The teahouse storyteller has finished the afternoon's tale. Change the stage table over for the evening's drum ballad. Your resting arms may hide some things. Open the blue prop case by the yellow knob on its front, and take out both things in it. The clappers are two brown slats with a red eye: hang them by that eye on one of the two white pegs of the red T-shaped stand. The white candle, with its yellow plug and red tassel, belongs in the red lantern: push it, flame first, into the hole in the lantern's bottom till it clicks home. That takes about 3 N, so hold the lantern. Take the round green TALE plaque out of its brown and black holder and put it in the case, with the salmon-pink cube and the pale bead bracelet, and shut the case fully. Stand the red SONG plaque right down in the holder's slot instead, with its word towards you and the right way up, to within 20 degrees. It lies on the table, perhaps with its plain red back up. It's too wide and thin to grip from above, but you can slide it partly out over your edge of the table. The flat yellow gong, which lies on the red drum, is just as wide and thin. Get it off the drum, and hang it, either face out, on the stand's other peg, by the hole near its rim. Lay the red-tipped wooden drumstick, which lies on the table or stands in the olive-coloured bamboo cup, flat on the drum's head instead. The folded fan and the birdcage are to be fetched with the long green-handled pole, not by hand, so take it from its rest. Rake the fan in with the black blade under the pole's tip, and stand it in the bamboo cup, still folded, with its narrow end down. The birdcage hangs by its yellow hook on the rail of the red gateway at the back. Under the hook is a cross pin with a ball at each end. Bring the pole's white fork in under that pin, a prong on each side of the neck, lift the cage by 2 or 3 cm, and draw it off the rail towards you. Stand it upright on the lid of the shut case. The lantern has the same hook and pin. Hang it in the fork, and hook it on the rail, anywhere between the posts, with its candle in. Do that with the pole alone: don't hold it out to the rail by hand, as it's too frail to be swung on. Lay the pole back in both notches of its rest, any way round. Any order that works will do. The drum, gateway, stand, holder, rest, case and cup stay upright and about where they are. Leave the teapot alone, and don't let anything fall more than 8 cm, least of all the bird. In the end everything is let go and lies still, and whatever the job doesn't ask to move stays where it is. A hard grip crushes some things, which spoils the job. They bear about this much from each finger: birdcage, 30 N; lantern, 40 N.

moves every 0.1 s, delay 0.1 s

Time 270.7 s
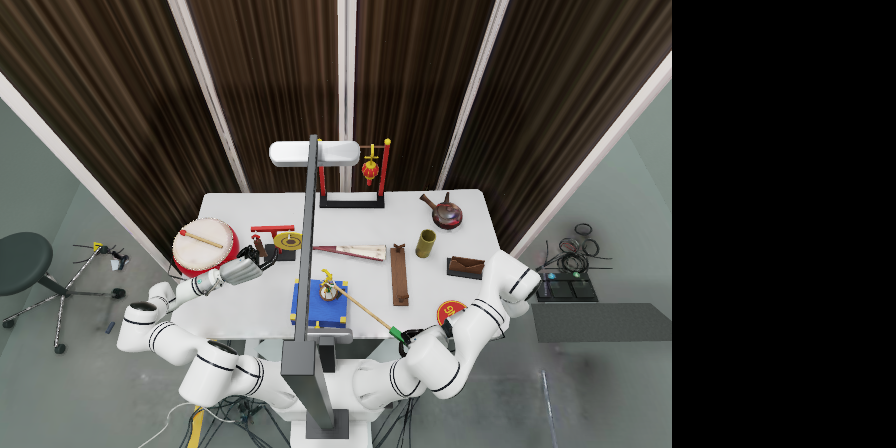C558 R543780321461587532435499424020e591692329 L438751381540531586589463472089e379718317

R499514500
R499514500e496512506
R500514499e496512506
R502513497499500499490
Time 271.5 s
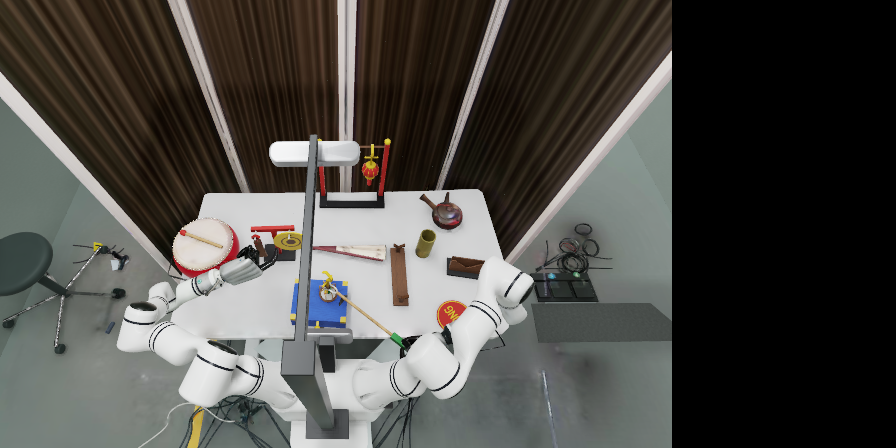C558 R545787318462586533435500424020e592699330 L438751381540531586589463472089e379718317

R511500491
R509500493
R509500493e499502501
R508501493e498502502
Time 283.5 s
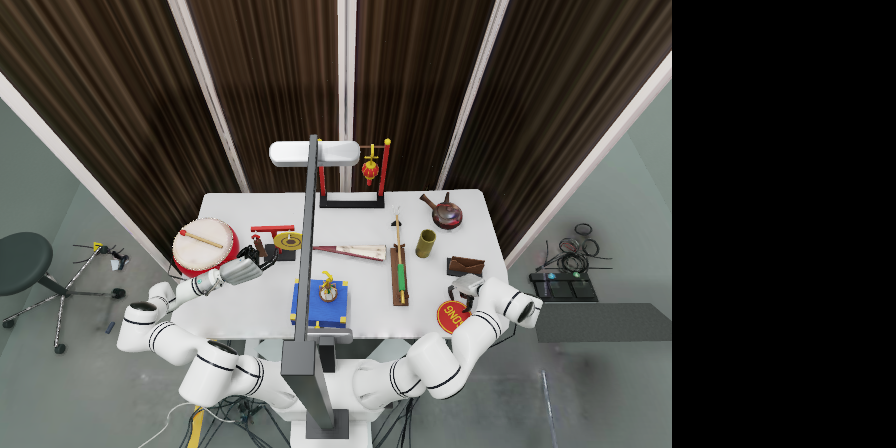C558 R600823361472586456458530586053e596713324 L438751381540531586589463472089e379718317

R500499484
R500499484
R500500484
R499488488501499500500
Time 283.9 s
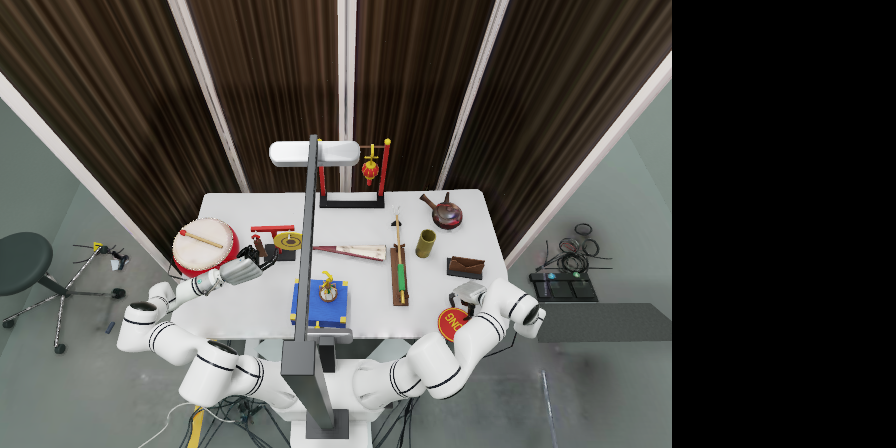C558 R599823354472586456458530586053e598709323 L438751381540531586589463472090e379718317

R498475494501497499500
R498478495502491494495
R498489490502485491495
R496495483500485491500
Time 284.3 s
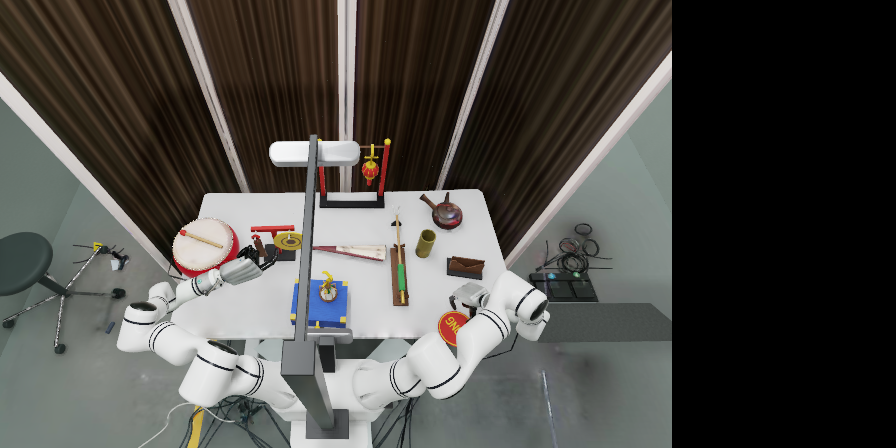C558 R598816350485588456449531580050e598701323 L438751381540531586589463472090e379718317

R497495481501484490500
R496495480501485490494
R496495480501485490494
R496495481501485490500
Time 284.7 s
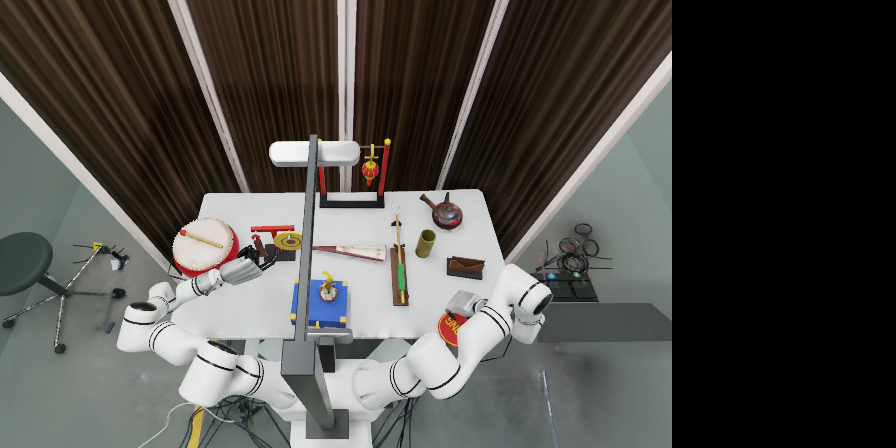C558 R596815342510590457436539566043e597694323 L438751381540531586589463472090e379718317

R496495482501486491500
R495496483501486491495
R495497484501485490495
R495498484501486491500
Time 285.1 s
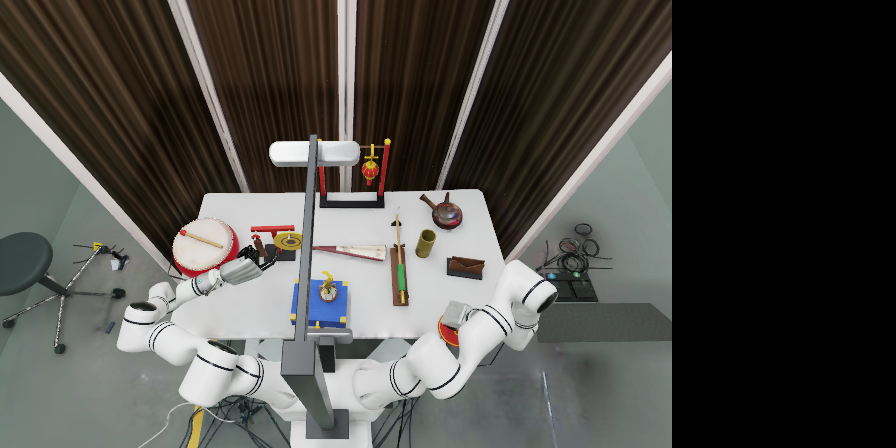C558 R595813334534587464428548550038e597689322 L438751381540531586589463472090e379718317

R495498485501486491500
R495499486501486490500
R495500487500486490500
R495501488500487491500
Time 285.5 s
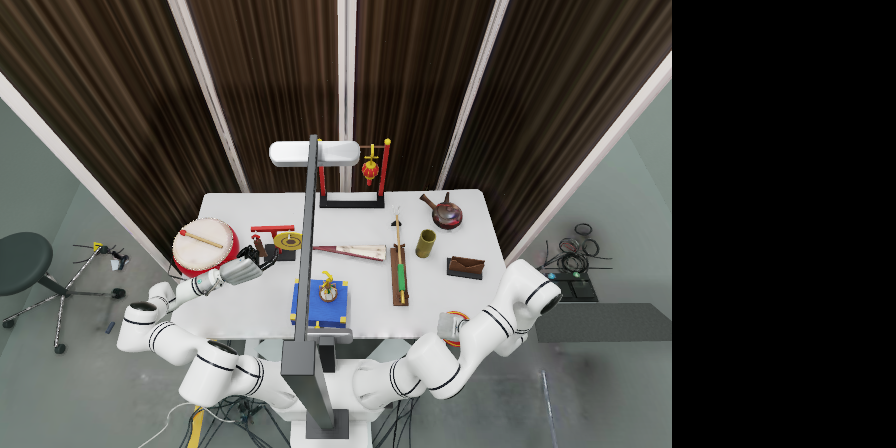C558 R593813329554581477426559532037e597687321 L438751381540531586589463472090e379718317

R495502489501487491500
R494504490501487491500
R494505489500487491500
R494505491500487491500
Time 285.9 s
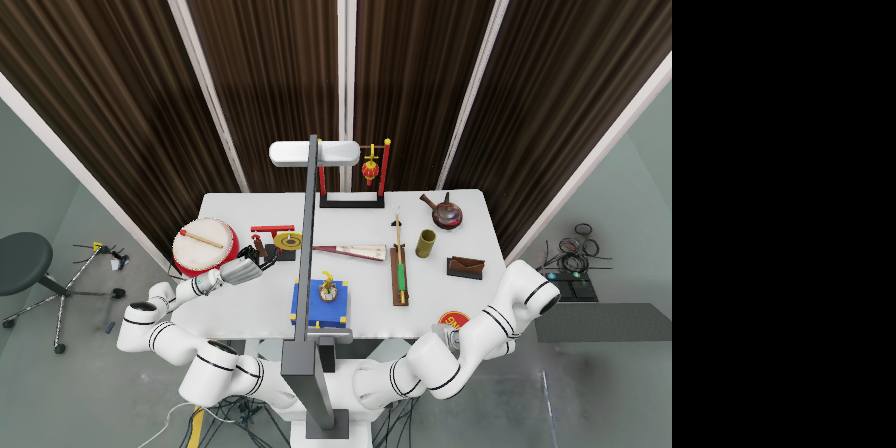C558 R591814326569572495430569516037e596690323 L438751381540531586589463472090e379718317

R494506492500487491500
R494507494500486491500
R495508495500485490500
R495509498501485490500
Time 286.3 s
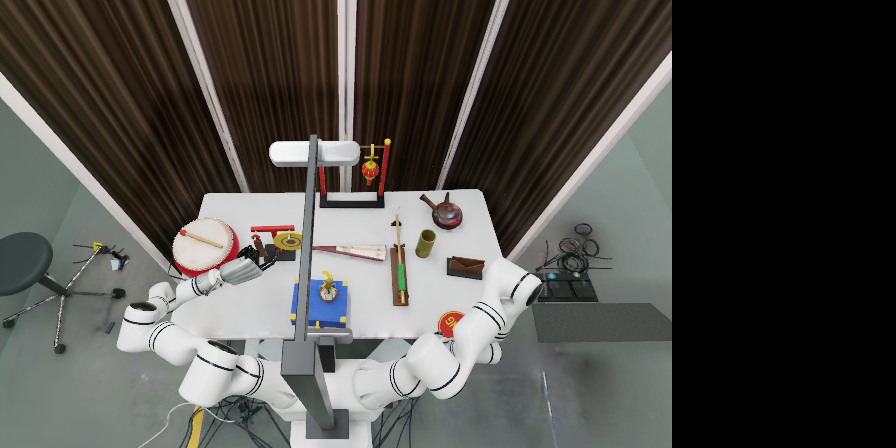C558 R589816324578560514439579501037e592698329 L438751381540531586589463472090e379718317

R495509498501486491500
R495509498501485491500
R495509498501485490500
R494510499501485490500
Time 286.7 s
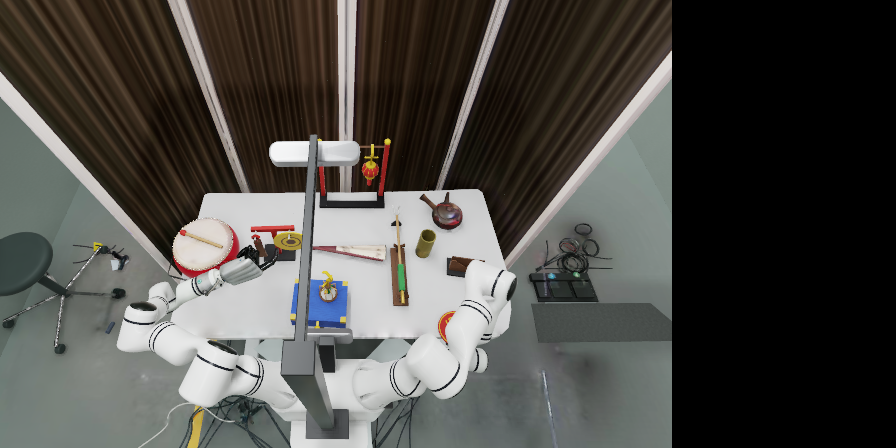C558 R587819325581548534452587490037e585711335 L438751381540531586589463472090e379718317

R494510499501485490500
R496509499501484490500
R496509499501484490500
R498505499500492494500
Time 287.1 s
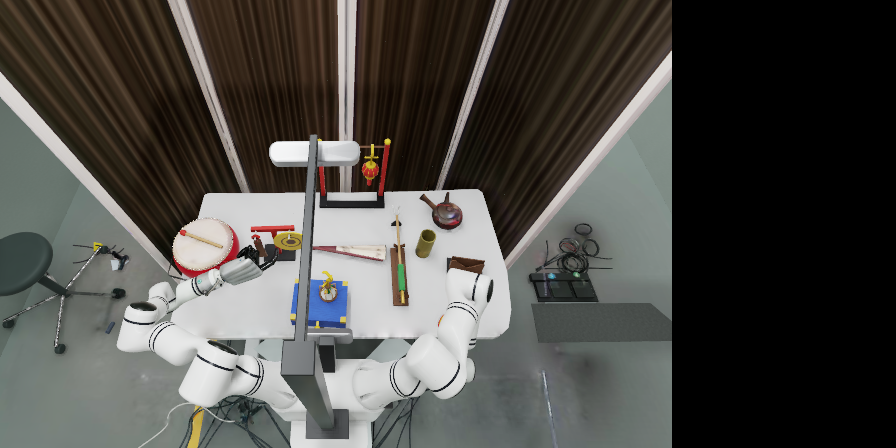C558 R585823325576535554469594483037e578722337 L438751381540531586589463472090e379718317

R501504501500497498500
R504503504500497498500
R504504504500497498500
R504505504500497498500
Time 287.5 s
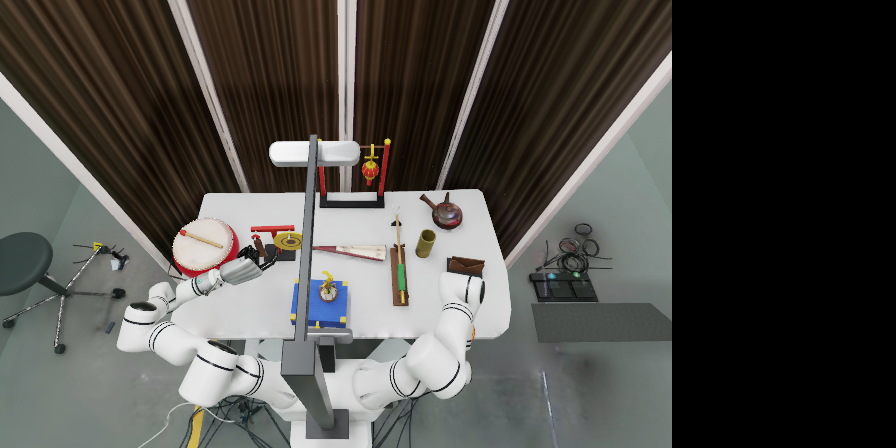C558 R586824326575533558472594481037e575725337 L438751381540531586589463472090e379718317

R505504504500497498500
R504503501
R502501500
hold
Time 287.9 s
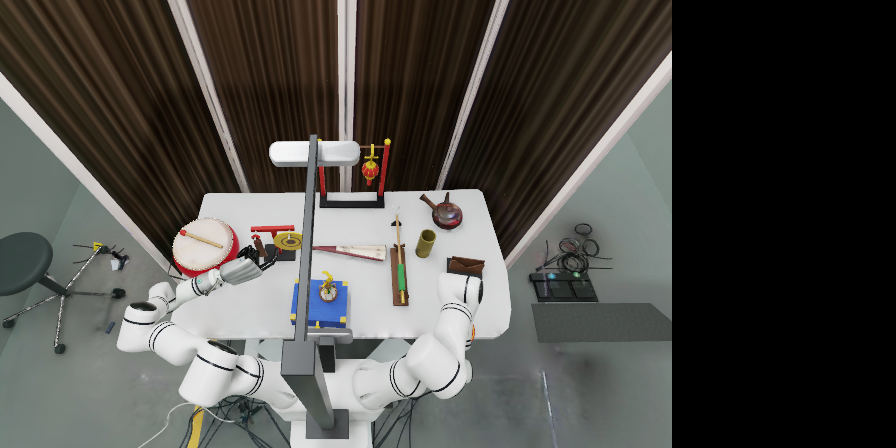C558 R587825327574532560475595481037e574727337 L438751381540531586589463472090e379718317

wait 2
R504503503504497495500
R508506508508494490500
R512507509505497493500
R514505510
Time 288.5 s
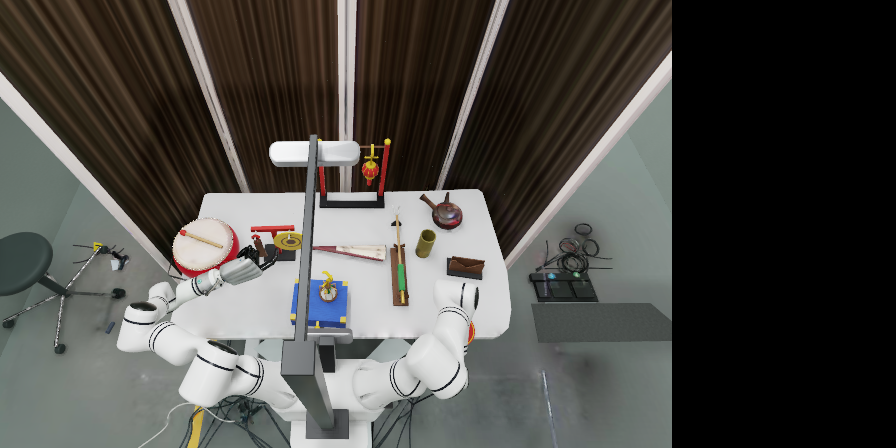C558 R590827330573521565484598486037e573731336 L438751381540531586589463472090e379718317

R511502509
R505500505500500500466
R501500501500500500466
hold
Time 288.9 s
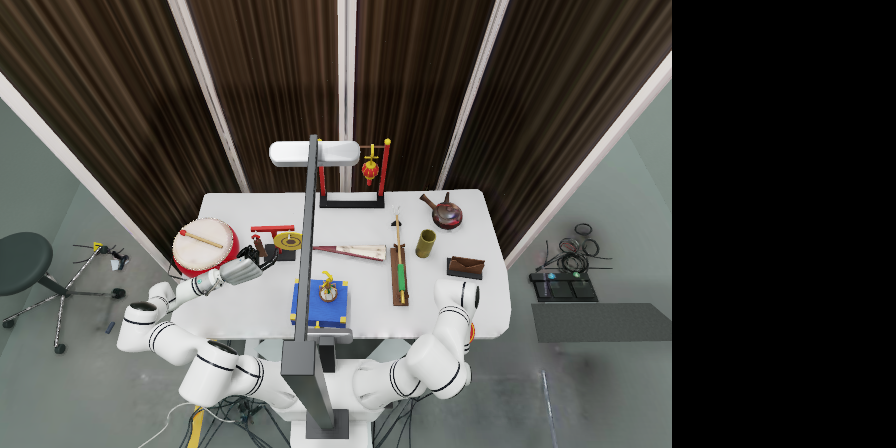C558 R592828332573521565484598486004e573730336 L438751381540531586589463472090e379718317

hold
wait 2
R500492500
R500485500
R501482501
